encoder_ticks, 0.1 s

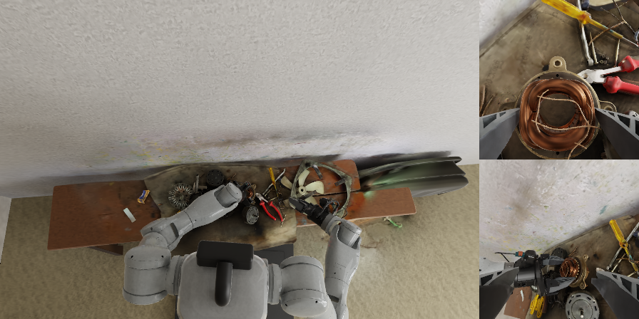R joints -118 -64 112 -90 43 46 55, 304 -261 258, 56 73 -39, 13 -55 -82, 79. L joints 69 -76 -27 -71 -32 45 8, 359 -42 83, 28 -29 -91, -72 -69 0, 73. Camera 62 -26 1494, 32 1 -95, 8 -100 1
703,1314,3327,1023,2538,2574,2676,79,2835,1186,1744,1242,1680,2565,2136,73

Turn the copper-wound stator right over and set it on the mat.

703,1314,3327,1023,2538,2574,2676,79,2820,1193,1754,1231,1651,2558,2153,31
